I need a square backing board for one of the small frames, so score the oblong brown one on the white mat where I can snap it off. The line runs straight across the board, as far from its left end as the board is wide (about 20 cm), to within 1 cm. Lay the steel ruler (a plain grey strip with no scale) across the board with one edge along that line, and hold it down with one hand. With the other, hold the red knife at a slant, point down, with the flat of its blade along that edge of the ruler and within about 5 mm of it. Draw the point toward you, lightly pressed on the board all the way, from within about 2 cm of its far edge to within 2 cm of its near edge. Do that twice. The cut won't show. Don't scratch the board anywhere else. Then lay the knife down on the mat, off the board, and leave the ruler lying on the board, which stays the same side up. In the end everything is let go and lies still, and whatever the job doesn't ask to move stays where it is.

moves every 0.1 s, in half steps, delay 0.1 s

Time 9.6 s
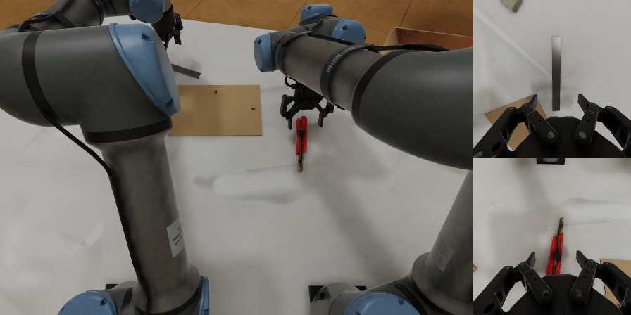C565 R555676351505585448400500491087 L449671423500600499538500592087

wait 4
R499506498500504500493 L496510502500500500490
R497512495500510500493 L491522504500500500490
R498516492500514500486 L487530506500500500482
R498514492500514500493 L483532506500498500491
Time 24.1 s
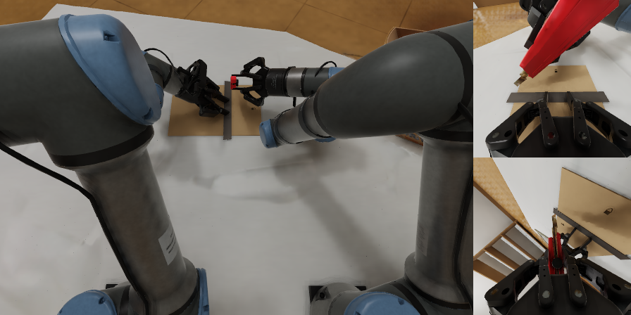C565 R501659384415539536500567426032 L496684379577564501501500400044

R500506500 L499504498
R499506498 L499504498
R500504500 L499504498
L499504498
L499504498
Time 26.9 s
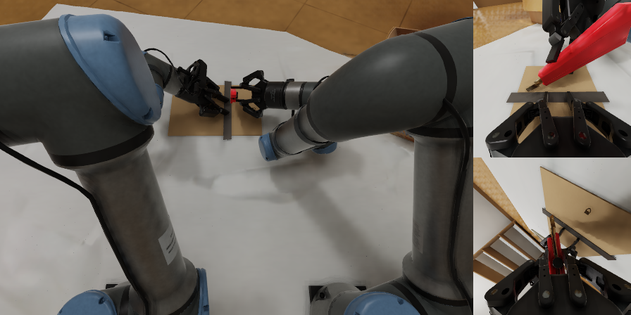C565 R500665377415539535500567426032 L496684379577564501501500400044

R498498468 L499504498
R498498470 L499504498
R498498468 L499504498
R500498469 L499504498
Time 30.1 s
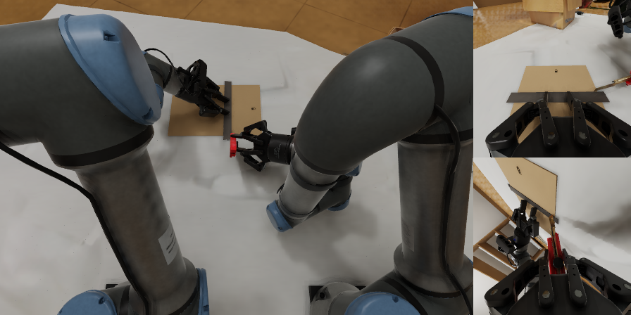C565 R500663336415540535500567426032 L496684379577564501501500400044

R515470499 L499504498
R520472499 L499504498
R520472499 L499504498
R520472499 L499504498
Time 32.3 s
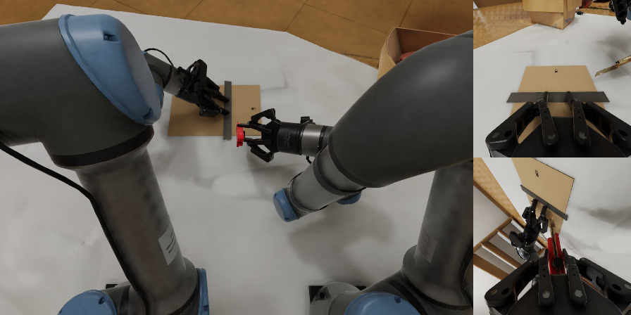C565 R504657344415539536500568426032 L496684379577564501501500400044

R483528660 L499504498
R489524668 L499504498
R496520656 L499504498
R500514627 L499504498
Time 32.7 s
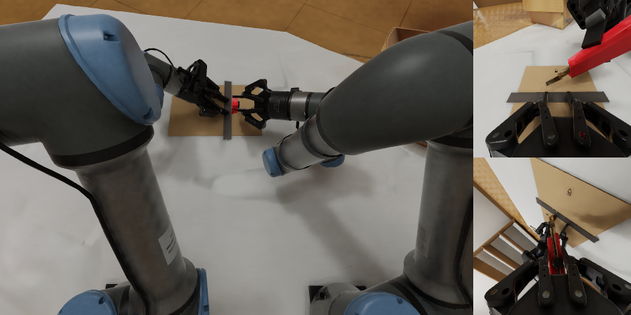C565 R501661373415539536500568426032 L496684379577564501501500400044

R502510581 L499504498
R502506537 L499504498
R502506508 L499504498
R500504500 L499504498
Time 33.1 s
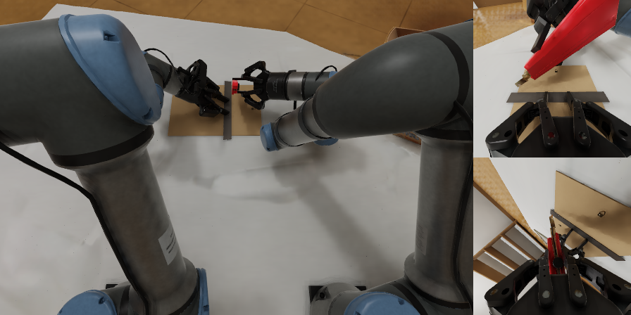C565 R502662383415539536500568426032 L496684379577564501501500400044

R500504500 L499504498
L499504498
L499504498
L499504498
L499504498
L499504498
L499504498
L499504498
L499504498
L499504498
L499504498
R496508502 L499504498
R494516501 L499504498
R494518501 L499504498
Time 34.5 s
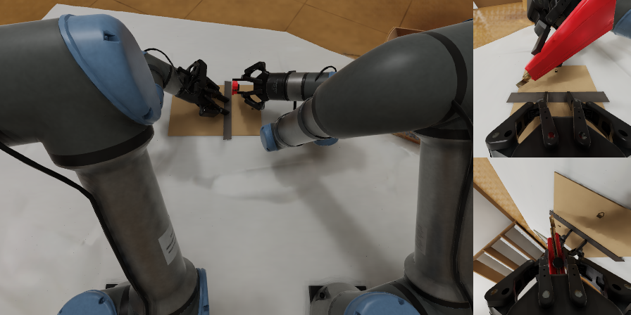C565 R501663383415540535500567426032 L496684379577564501501500400044

R496514500 L499504498
R498508501 L499504498
R497508499 L499504498
R498504496 L499504498
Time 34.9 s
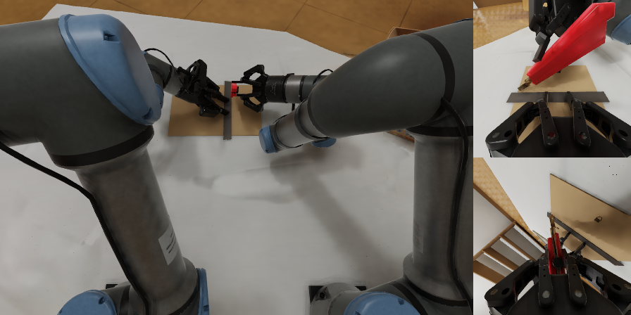C565 R501665383415539536500567426032 L496684379577564501501500400044

R498502496 L499504498
R500502491 L499504498
R500502487 L499504498
R499502480 L499504498
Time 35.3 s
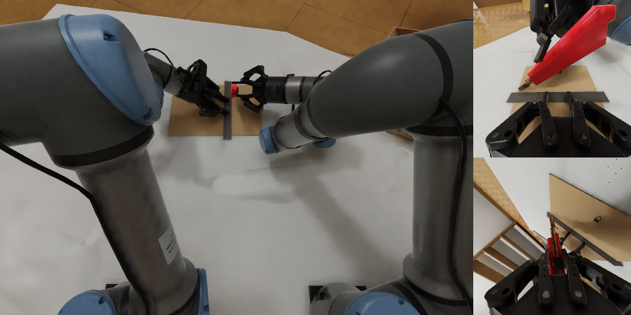C565 R501666382415539536500567426032 L496684379577564501501500400044

R498502479 L499504498
R498500474 L499504498
R498500470 L499504498
R499500467 L499504498
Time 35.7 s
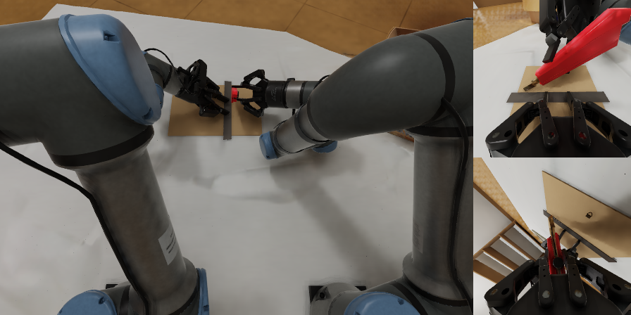C565 R501666377415539536500567426033 L496684379577564501501500400044

R499500467 L499504498
R499500467 L499504498
R499500467 L499504498
R499500467 L499504498
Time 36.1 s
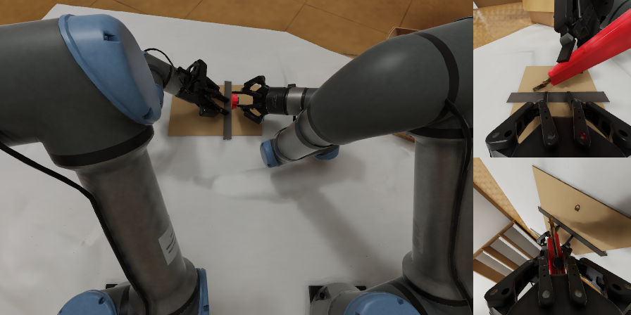C565 R501666372415539536500567426033 L496684379577564501501500400044

R498500468 L499504498
R498500468 L499504498
R498500468 L499504498
R499500467 L499504498
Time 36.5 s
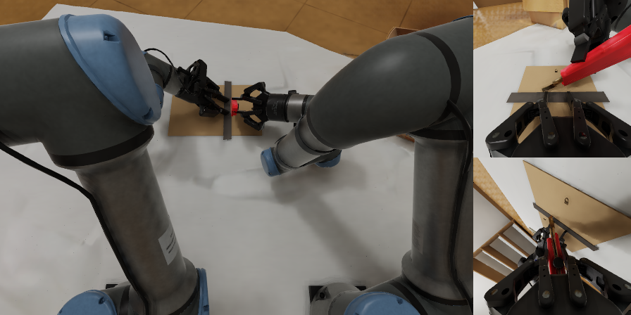C565 R501666366415539536500567426033 L496684379577564501501500400044

R499500467 L499504498
R499500467 L499504498
R499500467 L499504498
R499500467 L499504498
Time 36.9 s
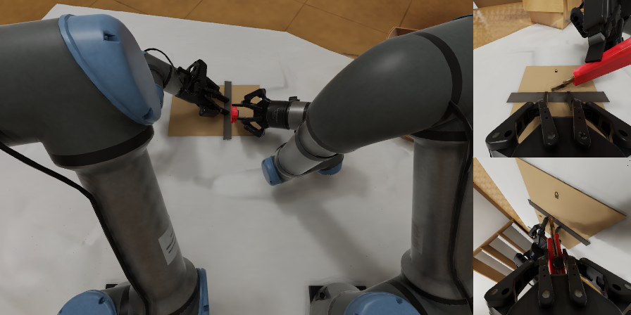C565 R501666360415539536500567426033 L496684379577564501501500400044

R499500467 L499504498
R500500469 L499504498
R499500467 L499504498
R499500467 L499504498
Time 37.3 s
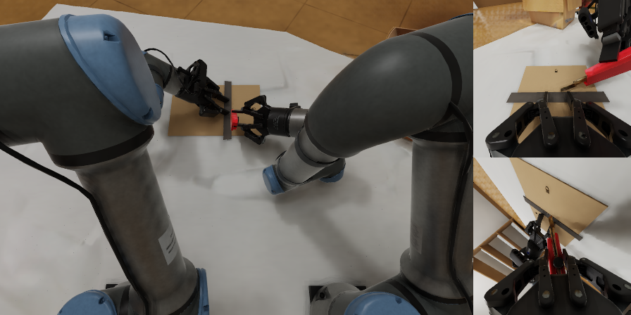C565 R501666355415539536500567426033 L496684379577564501501500400044

R498500468 L499504498
R498502470 L499504498
R499502467 L499504498
R499502467 L499504498
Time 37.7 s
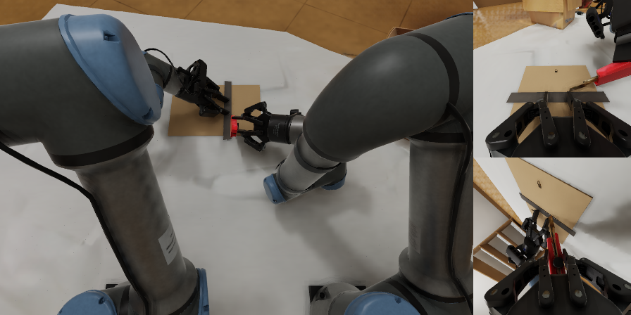C565 R501666350415539536500568426033 L496684379577564501501500400044

R499502467 L499504498
R499502467 L499504498
R499502467 L499504498
R499502467 L499504498
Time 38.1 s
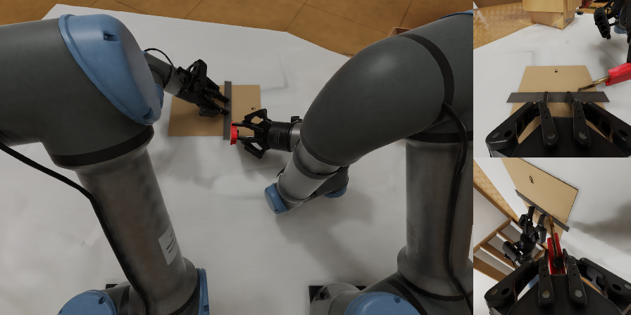C565 R501666344415539536500568426033 L496684379577564501501500400044

R499502467 L499504498
R500502464 L499504498
R499502467 L499504498
R498502470 L499504498
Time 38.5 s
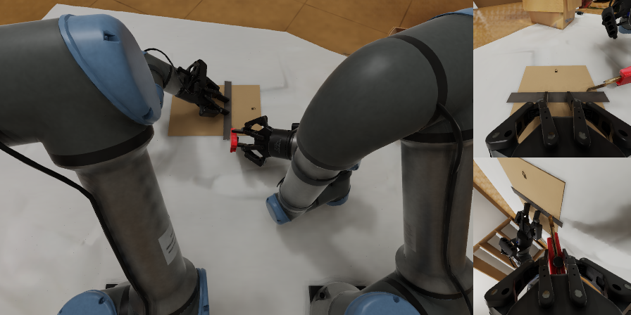C565 R501666338415539536500568426032 L496684379577564501501500400044

R498504474 L499504498
R501504479 L499504498
R502504486 L499504498
R500492491 L499504498
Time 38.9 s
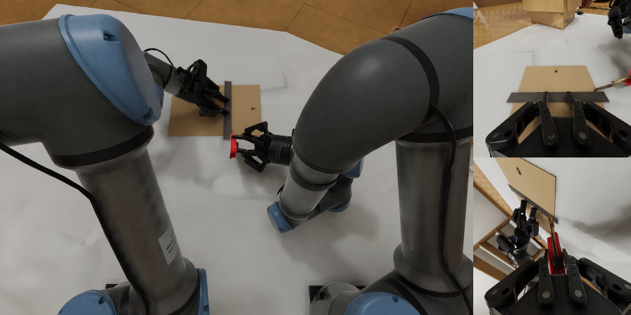C565 R501666335415539536500568426032 L496684379577564501501500400044

R500480496 L499504498
R505472497 L499504498
R513470500 L499504498
R520472499 L499504498
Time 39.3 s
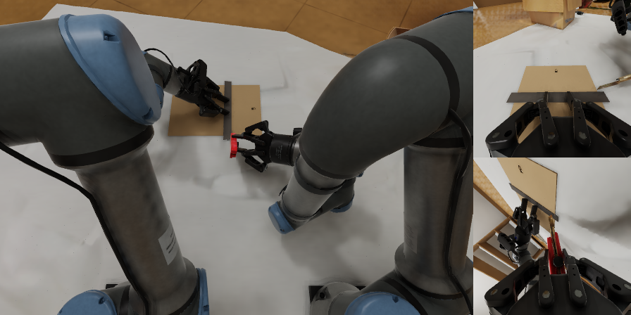C565 R502662334415540535500567426032 L496684379577564501501500400044

R520472499 L499504498
R520472499 L499504498
R520472499 L499504498
R513480500 L499504498
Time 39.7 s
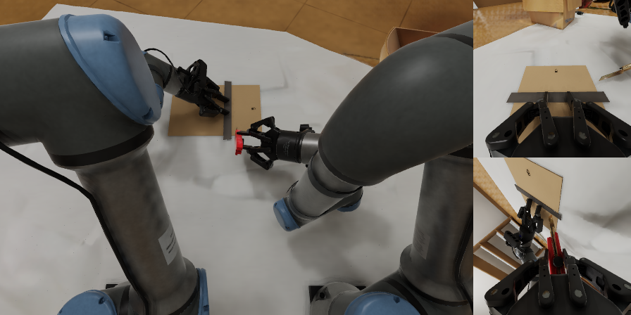C565 R506657335415540535500567426032 L496684379577564501501500400044

R504490500 L499504498
L499504498
L499504498
L499504498
L499504498
L499504498
L499504498
L499504498
L499504498
L499504498
L499504498
L499504498
R503502501502500499490 L499504498
R505506506505500493490 L499504498
R509514513511500486490 L499504498
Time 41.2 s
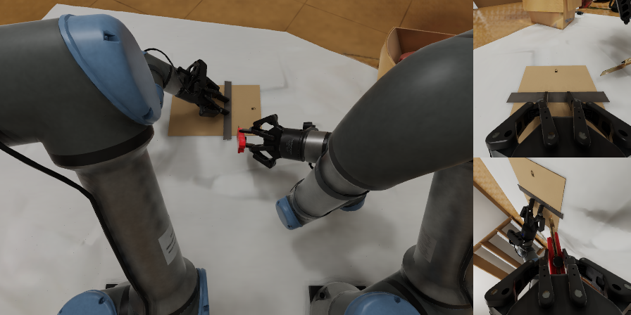C565 R506657335416540536501568427032 L496684379577564501501500400044

R512524521515502477490 L499504498
R517532525520500468490 L499504498
R525540528524498459490 L499504498
R532544529527496451490 L499504498
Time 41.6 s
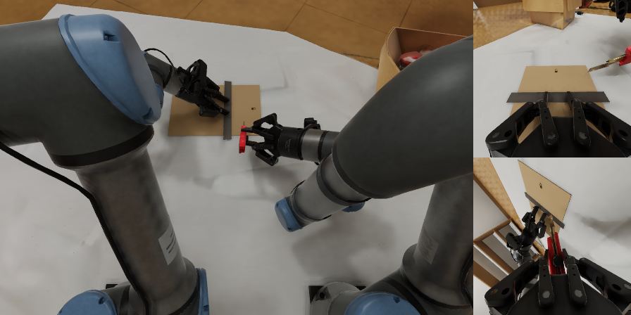C565 R509662339424550541514575435032 L496684379577564501501500400044

R542548526531494445490 L499504498
R549548523530490438490 L499504498
R559548520529484432490 L499504498
R567546514526480427490 L499504498
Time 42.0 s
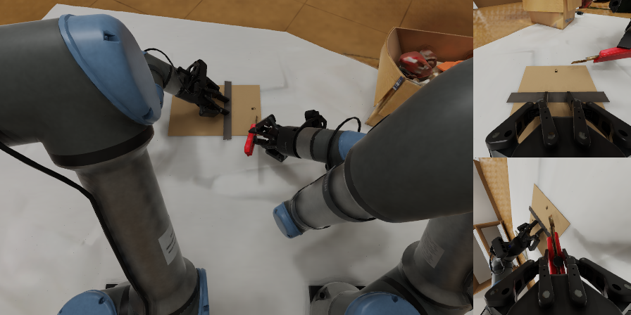C565 R518670344443567549546574451032 L496684379577564501501500400044

R576542509526476425490 L499504498
R580536505523472424490 L499504498
R583528501520468423490 L499504498
R584518499516468423490 L499504498
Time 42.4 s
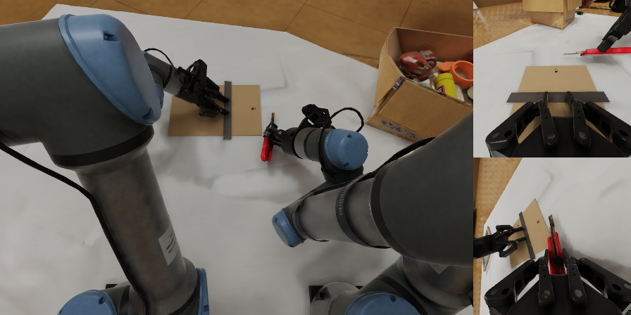C565 R534678345474581553586544475032 L496684379577564501501500400044

R582512495511468428490 L499504498
R578504495509470431490 L499504498
R571500494505470437490 L499504498
R560494495504474445490 L499504498
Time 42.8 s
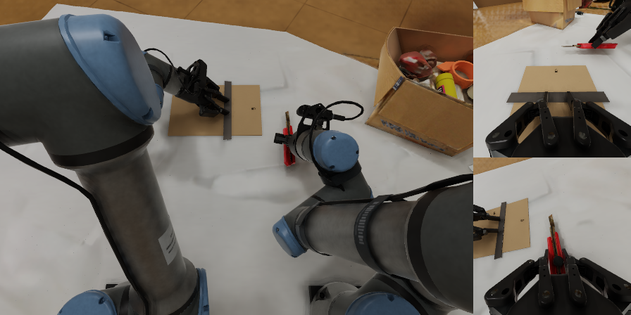C565 R546678344497583555599509493032 L496684379577564501501500400044

R549494496501478457490 L499504498
R536494496500484469490 L499504498
R523496497499490480490 L499504498
R511498499499496489490 L499504498
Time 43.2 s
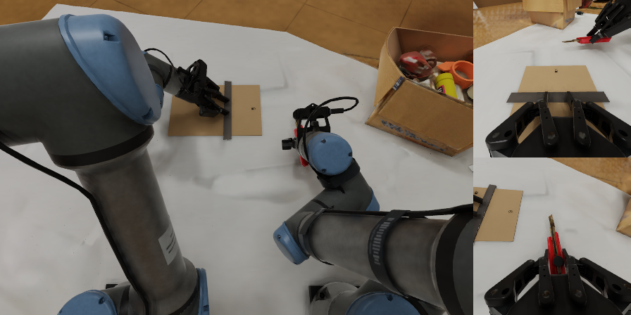C565 R554677344509582556599487504032 L496684379577564501501500400044

R504502500 L499504498
L499504498
L499504498
L499504498
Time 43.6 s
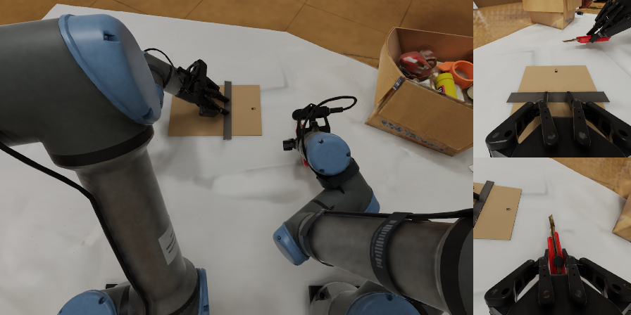C565 R554677344510582556599485504032 L496684379577564501501500400044

L499504498
L499504498
L499504498
L499504498
L499504498
L499504498
L499504498
L499504498
L499504498
R500506500 L499492498
R500514500 L499480498
R499520498 L497474499498500501505
R501522497 L496472502500500500505
R499518498 L495476503501500502509
R500516500 L495474503503500501505
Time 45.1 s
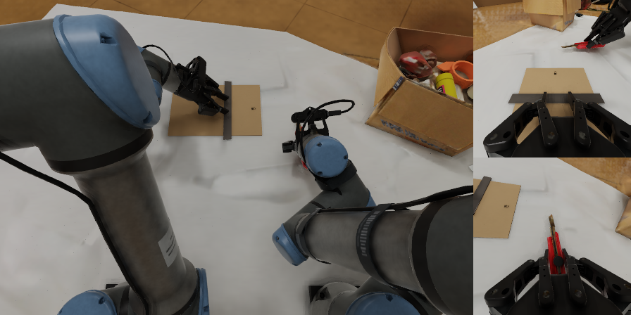C565 R554681344510582556599485504032 L496679378577564500501499400051

R500512500 L495474503501500502509
R500508500 L496474502500500500505
R500504500500500500528 L497474504500500500509
R502502499500500500528 L497476504502500499505
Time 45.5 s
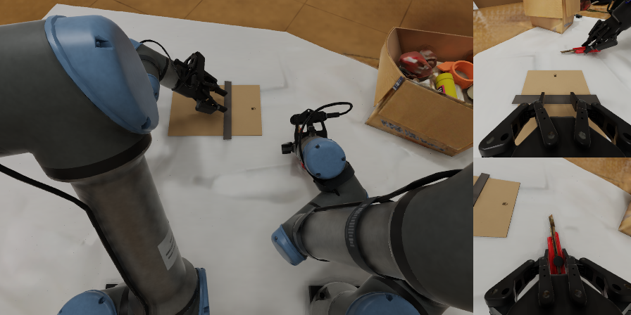C565 R554683344510582556599485504036 L495676378577564500501499400061

R502490499500500500528 L495474504502500499509
R501476497500500500521 L496474502502500499505
R499466498500500500508 L496474502501500502509
R498466501 L496474502501500502505
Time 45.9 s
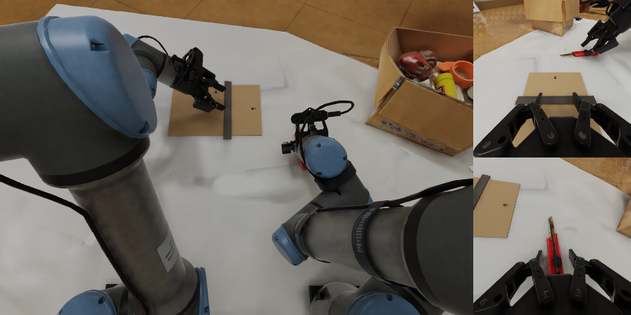C565 R554679344510583556599485504060 L495672378577564500501500400070

R498468501501500502510 L495476503501500502509
R500468500501500502509 L496474502500500500505
R500468500500500500519 L495474503502500499509
R500466500500500500510 L496474502500500500505
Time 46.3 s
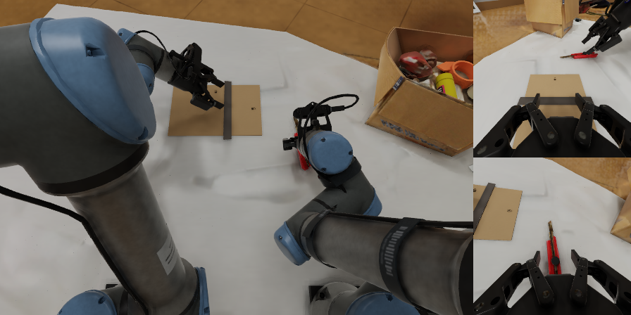C565 R554673344510583556599485504074 L494668378577564500501499400080

R498466501500500500518 L496474502502500499510
R497466499500498500510 L496474502500500500505
R498478501500500500509 L496482502503500501505
R499490498 L499490503
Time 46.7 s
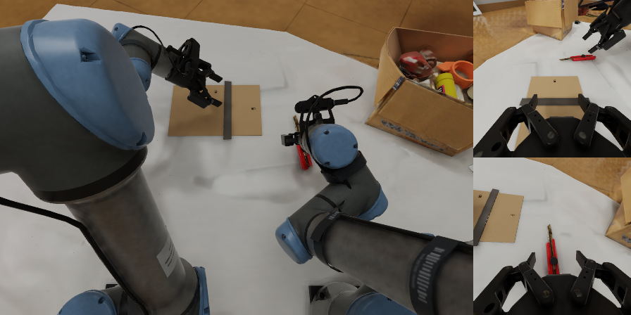C565 R554668344510582556599485505088 L493665378577564500501499400087

L499496503
hold
hold
hold
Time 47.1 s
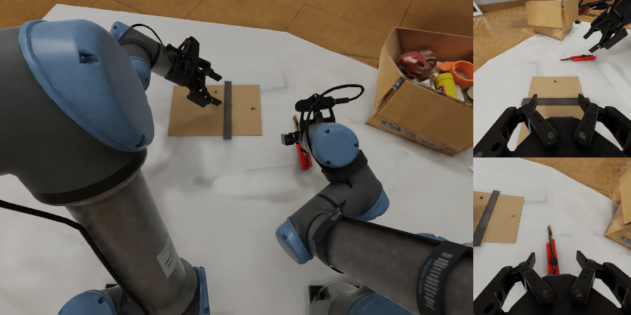C565 R554668344510582556599485504088 L493665379577564501501500400087

hold
hold
hold
hold
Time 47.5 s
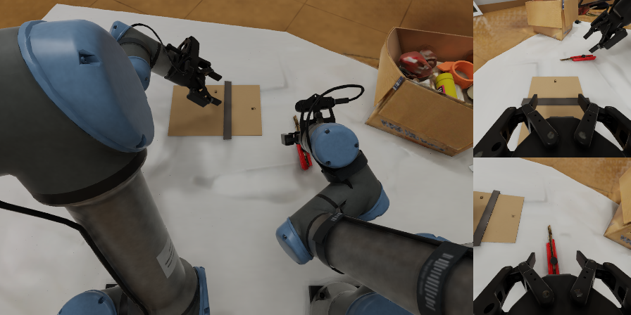C565 R554668344510582556599485504088 L493664379576564501501500400087

hold
hold
hold
hold
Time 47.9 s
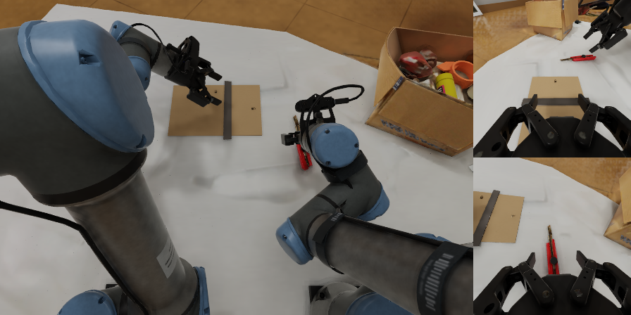C565 R554668344510582556599485504088 L493664379576565501501500400087

hold
hold
hold
hold
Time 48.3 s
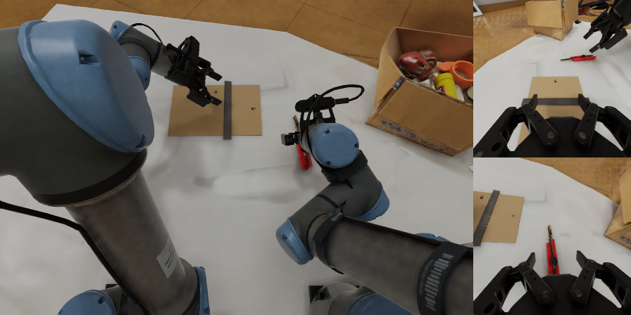C565 R554668344510582556599485504088 L493664379576565501501500400087

done
